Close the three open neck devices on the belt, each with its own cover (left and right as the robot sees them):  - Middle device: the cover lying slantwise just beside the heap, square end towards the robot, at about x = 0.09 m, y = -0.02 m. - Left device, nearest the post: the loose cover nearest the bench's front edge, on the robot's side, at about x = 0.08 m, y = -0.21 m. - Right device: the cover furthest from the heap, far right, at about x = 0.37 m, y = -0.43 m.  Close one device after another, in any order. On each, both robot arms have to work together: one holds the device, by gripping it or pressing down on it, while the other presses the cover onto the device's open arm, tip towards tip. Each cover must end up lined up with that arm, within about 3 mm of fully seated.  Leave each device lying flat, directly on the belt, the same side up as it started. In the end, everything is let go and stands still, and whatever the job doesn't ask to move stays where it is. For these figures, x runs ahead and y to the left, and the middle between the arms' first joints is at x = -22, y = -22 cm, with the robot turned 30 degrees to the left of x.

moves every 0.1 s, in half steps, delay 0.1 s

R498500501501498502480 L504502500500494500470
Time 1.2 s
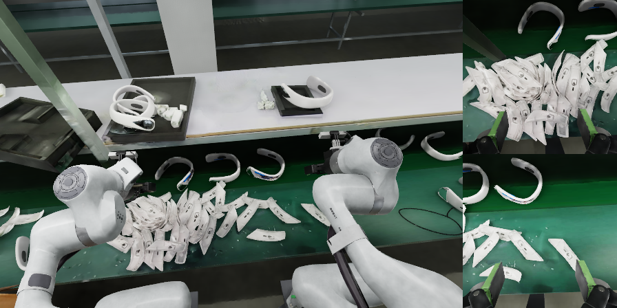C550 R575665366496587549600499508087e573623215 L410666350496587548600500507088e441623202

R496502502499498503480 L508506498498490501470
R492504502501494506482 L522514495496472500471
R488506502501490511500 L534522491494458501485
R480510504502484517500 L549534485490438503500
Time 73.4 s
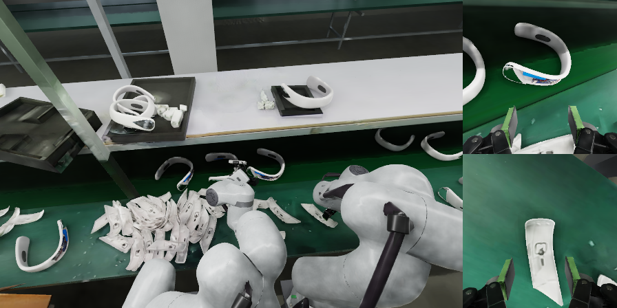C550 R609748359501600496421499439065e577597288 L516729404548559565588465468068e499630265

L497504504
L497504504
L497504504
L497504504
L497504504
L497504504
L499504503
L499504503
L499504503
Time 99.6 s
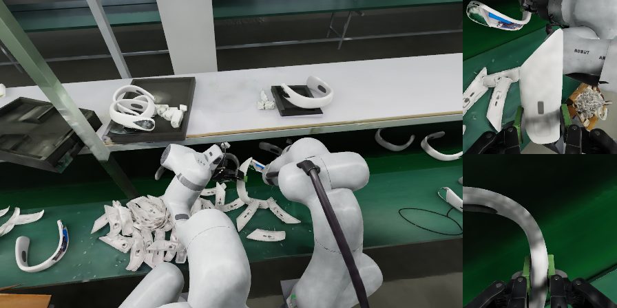C550 R567747435510587548593509464020e554616326 L504687373569570519571440464047e484617246

R450438397480516531490 L478490493491480530490
R443438397478516532490 L477490494492478532490
R437438395478516535490 L474490494492478532490
R432438393477518537490 L472490494493476533490
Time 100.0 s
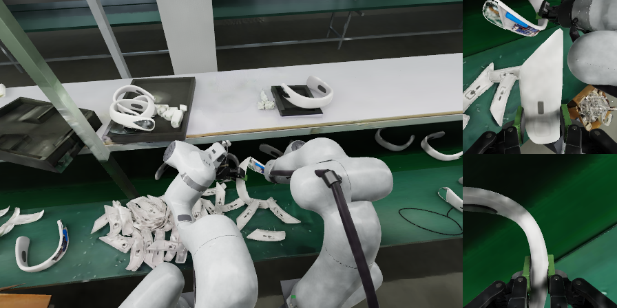C550 R564741423503593537588515456020e559608315 L503685373562575521578444472047e487620243

R429438393477518537490 L472488494491474534490
R423438389474518541490 L470488495491472534490
R418438388474518541490 L470486495491472534490
R410436387472520545490 L469486496492472536490
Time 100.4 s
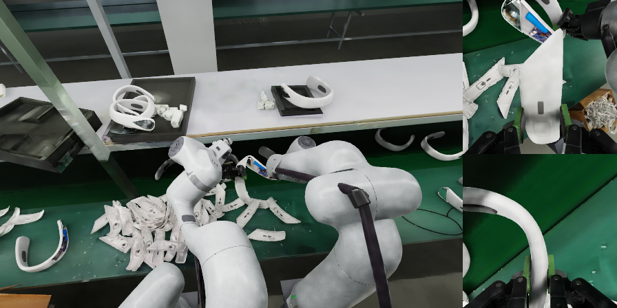C550 R557734408490597523580522444020e564601302 L502684373551583524586452483047e490624240

R405436385471520547490 L466486495492470536490
R396434385467522549490 L464484496491468539490
R391434384466522552490 L462482497491466539490
R382434384465524553490 L463482499492466540490
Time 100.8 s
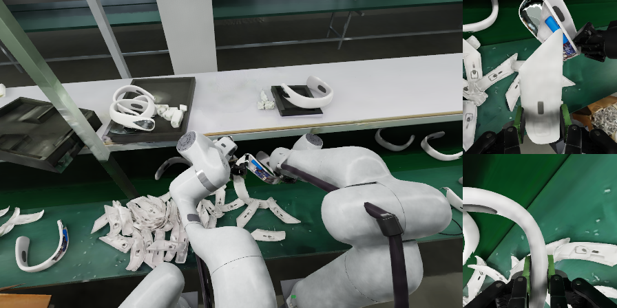C550 R547727394473596508569525432020e569598292 L500682373538589525592462494047e493628238

R377434384463524554490 L461482498490466541490
R370436388461524555490 L459484499489464540490e543556513
R368436392460524557490 L459486499488464541490
R364438398459526556490 L459488499488464541490
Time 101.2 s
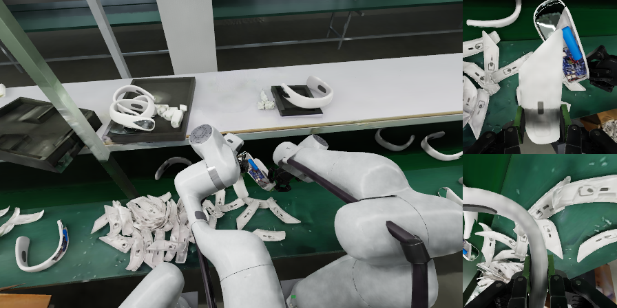C550 R533721378451587493553524419020e572597285 L498679373523594526596474507047e495632238

R364438402459526556490 L459488499488464541490
R375442415464524551490 L462490500490466537490
R385446425468520546490 L462492500492470536490
R411452443477516537490 L463494499494474531490
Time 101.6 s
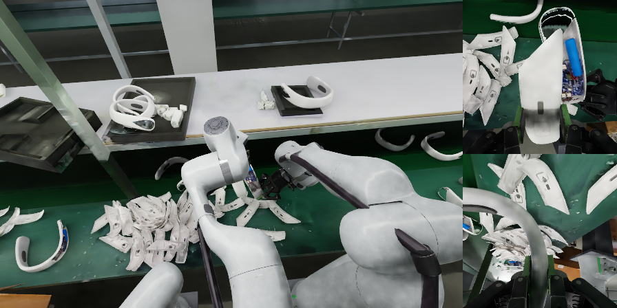C550 R519717367435574484541517410020e573596283 L496677373512596524597484517047e498634240

R428456459484512529490 L465496498494478528490
R448458475492510523490 L467498497496482522490
R458460484496506518490 L469500496497484520490
R465462489500506516490 L470502495497486520490
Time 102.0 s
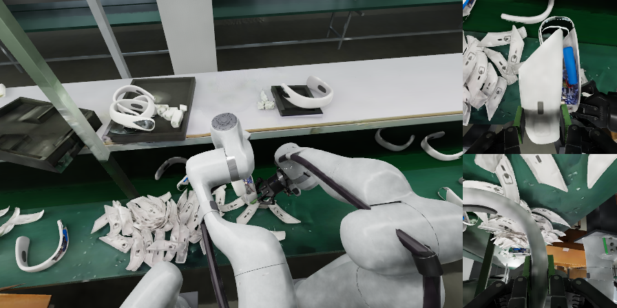C550 R513716363428567481535512407020e573596283 L496676374506597523597489522047e499636242

R465462489500504516490 L471502493496486518490
R466462491501504515490 L472502494496486518490
R468462490501504515490 L476500497500490516490
R472468490502504512490 L484500500502494512490
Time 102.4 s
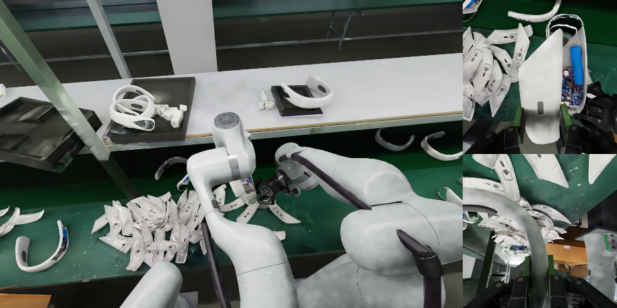C550 R511714362426565482534512407020e573596282 L493676373500598521596494527047e501638242

R482478492502502508490 L491500500502496508490
R493488495
hold
R501504502
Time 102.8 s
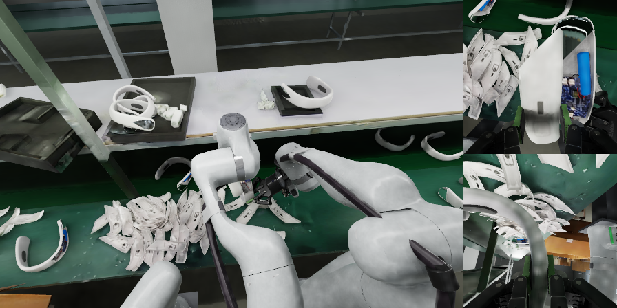C550 R508711361424562483532514406020e575596279 L492677373495597522596499529047e503641243

R502506504
R500506504
R500506504
R500506504
R500506504
R500506504
R500506504
R500506504
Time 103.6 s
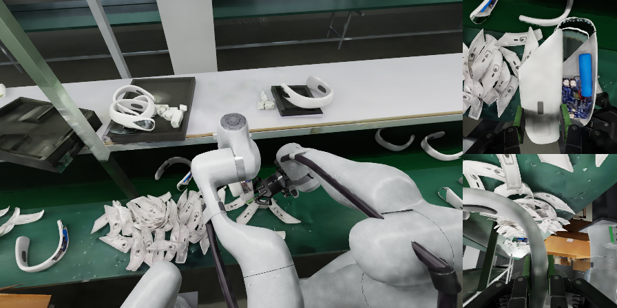C550 R509711361423562483532514406020e575596279 L492676373495597522596499529047e503641243

R500506504
R500506504
R500504504
R501502506
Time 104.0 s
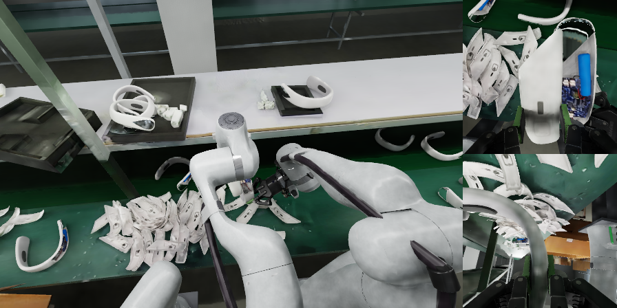C550 R509711360423562483532513406020e575596279 L492676373496598522596497529047e502640243

R501500506
R500500504
hold
hold
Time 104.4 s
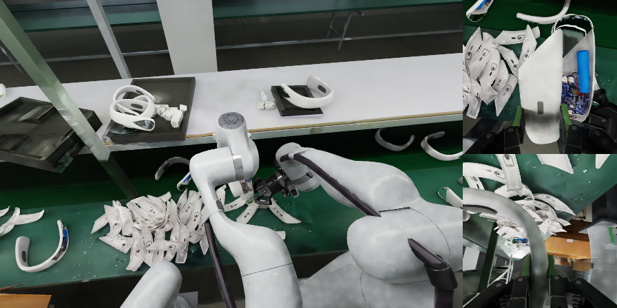C550 R509711361424562483532514406020e575596280 L492676373497598521596497528047e502640243

hold
L496500502
hold
L502500504
L507500505502502499490
L523500508503502494490
L540500511504504491490
L561504517506506486490
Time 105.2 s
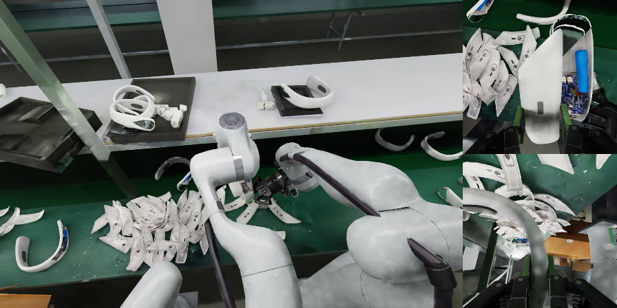C550 R509711361424562483533514406020e575596280 L493676373496598522596497528047e502640243

L580506523508508480490
L579516526507506478490
L570522524507504478490
L549524519504502482490
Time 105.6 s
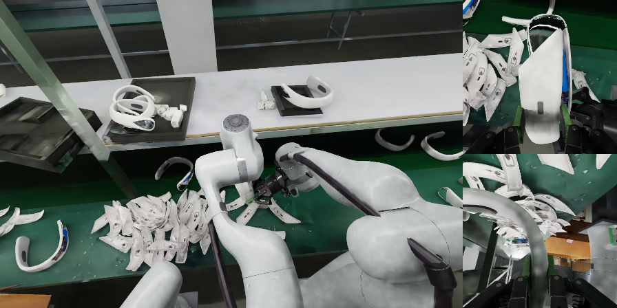C550 R509711361424562483532514406020e575596280 L501677375503597525597491523047e502640242

L534522516502500487490
L522516511502498490490
L516512509502498490490
L515508508502498490490
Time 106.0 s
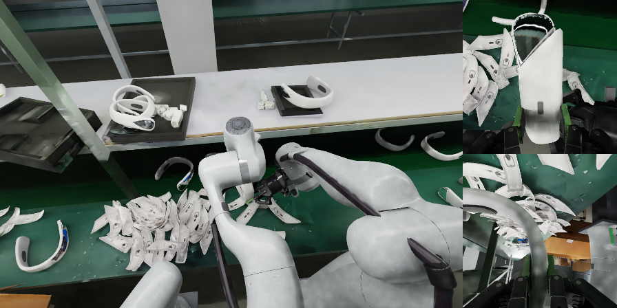C550 R509711361424562483532514406020e575596280 L504679376505597526597489522047e502640242

L514506509502498490490
L514506509502498490490
L513506507502498490490
L510506506501498493490
L505506504
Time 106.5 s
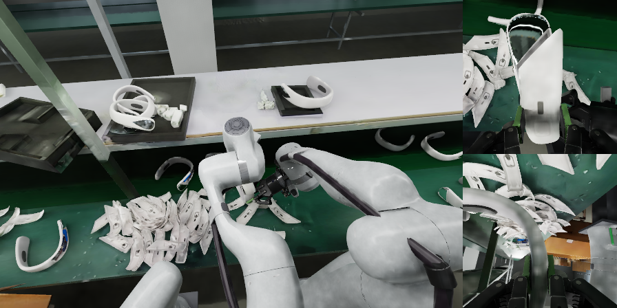C550 R509711361424562483532514406020e575596280 L505680377508596526596486522047e502640242

L502504504
hold
hold
hold
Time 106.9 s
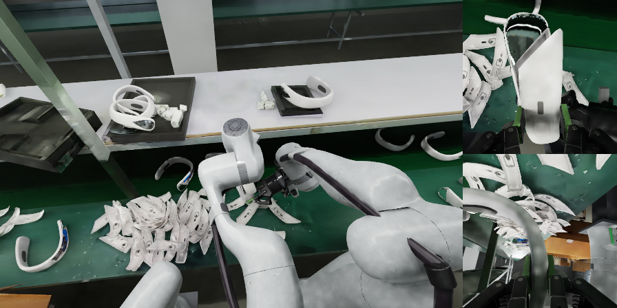C550 R509711361424562483532514406020e575596280 L506681377509596526596485523047e502640242

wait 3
L501502502
L501508502502500499490
L501512502
L499514503
L496514502
L496512500
L494510501
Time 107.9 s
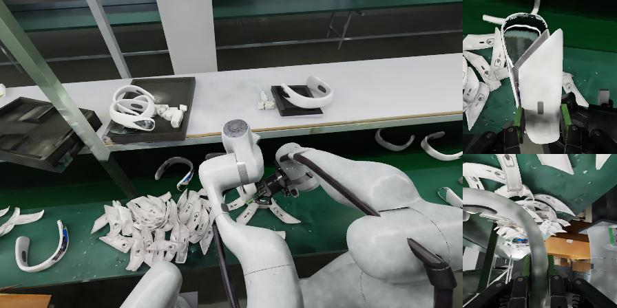C550 R509712361424562483532514406020e575596280 L506682378510596526596484523047e502640242

L493508499
L493506499
L495504498
L496504500
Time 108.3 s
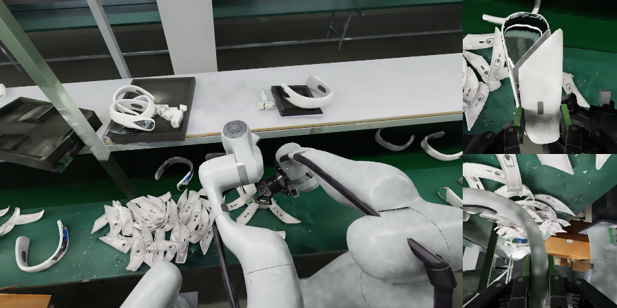C550 R509712361424562483532514406020e575596280 L506683378510596526596484523047e502640242

L496504500
L495502498
L496502497
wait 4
L498500496
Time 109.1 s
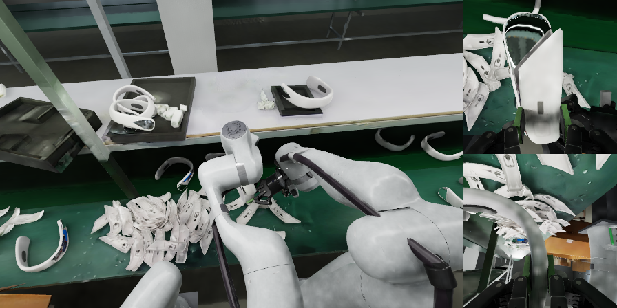C550 R509712361424562483532514406020e575596280 L505683378510596526596484523047e502640242

L494498497
L489498497
L488498495
L486498496
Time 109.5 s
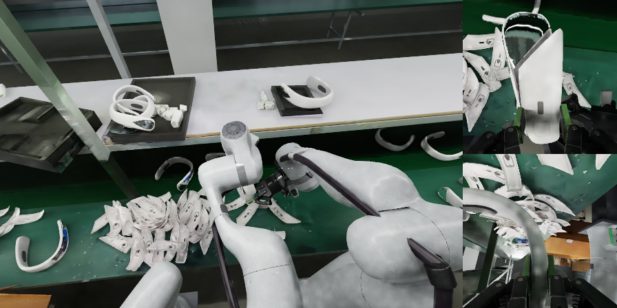C550 R509712361424562483533514406020e575596280 L505684378510596526596484522047e502640242

L487498498
L489496497
L492498498500498504490
L493498499499498507490
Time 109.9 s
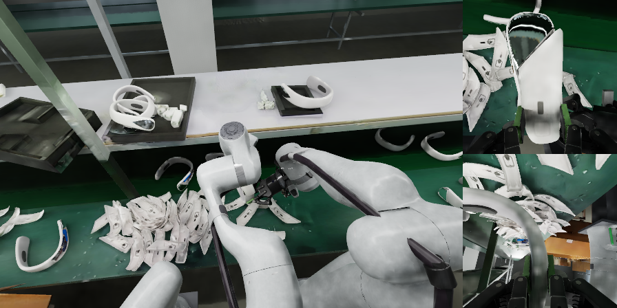C550 R509712361424562483532514406020e575596280 L504684378510596526596484522047e502640242

L493498499497496515490
L493500499495494521490
L494500501494492526490
L494500501493490529490
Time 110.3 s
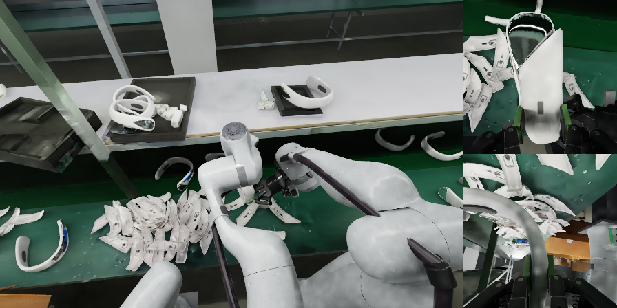C550 R509712361424562483532514406020e575596280 L504684377507596527597487522047e503641242

L492498502491490525490
L490498503491490521490
L490500503491490516490
L489500501493490513490
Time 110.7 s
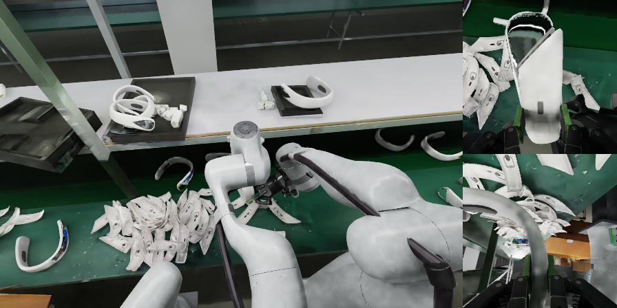C550 R509712361424562483532514406020e575596280 L505684377500597526597494523047e504643243

L489500501495490512490
L489500501495492512490
L490500503496492509490
L490502503497494506490
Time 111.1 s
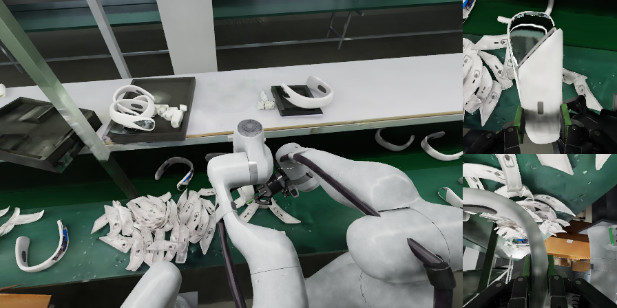C550 R509712361424562483532514406020e575596280 L505684377496597524597497525047e504643244

L490502503
L494500501
L494500501
L494500501
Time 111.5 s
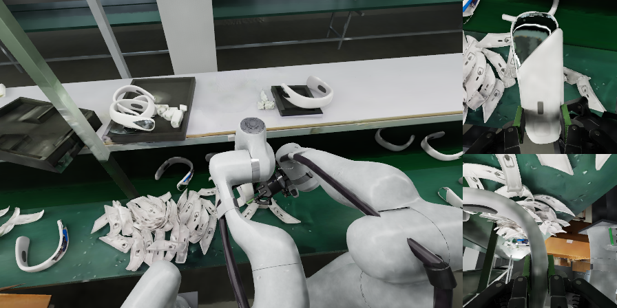C550 R509712361424562483532514406020e575596280 L504684378494597522596500527047e505644246

L495500503
L495500503501500502514
L495500503501500502510
L495500503501500502510
L496500502502500499506
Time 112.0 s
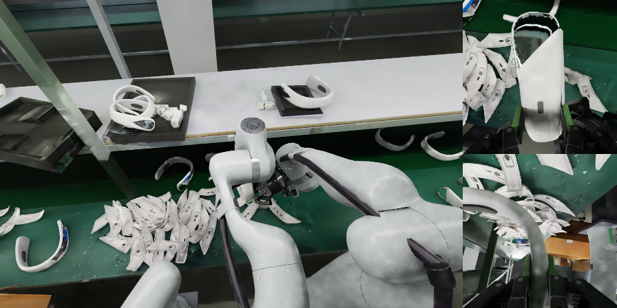C550 R509712361424562483533514406020e575596280 L503684378493597522596501527054e505644246

L503498501
hold
hold
hold
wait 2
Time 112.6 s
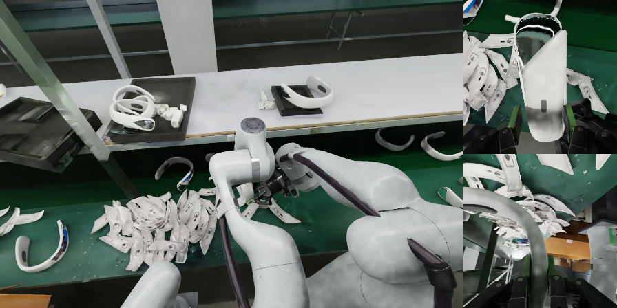C550 R509712361424562483533514406020e575596280 L503684378493597522596501527056e505644246

L505500497
L505500497
L506490494
L507480492
L509474484
L515470476498498496500
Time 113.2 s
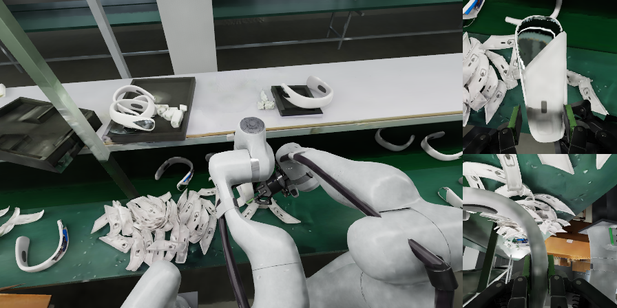C550 R509711361424562483532514407020e575596279 L503683378493597524596500528056e505644245

L516478471498496496500
R499504498 L518486466496492497500
R499504498 L514494470495494498500
R499504498 L507496476496496500500
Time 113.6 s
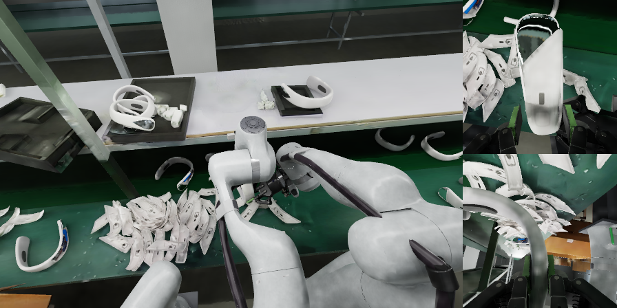C550 R509711361423562483532514406020e575596279 L505680377494597525596498529056e504643244

R499504498 L503496480
R500504500 L500496482
R500504500 L500496484
R500504500 L502496483
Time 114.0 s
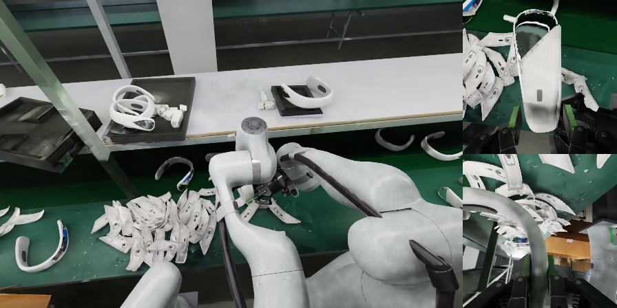C550 R509711361423562483532514407020e575596279 L505680376494597524595498530056e504644243

R500504500 L501496486
R500504500 L502496490
R500504500 L500498496
R500504500
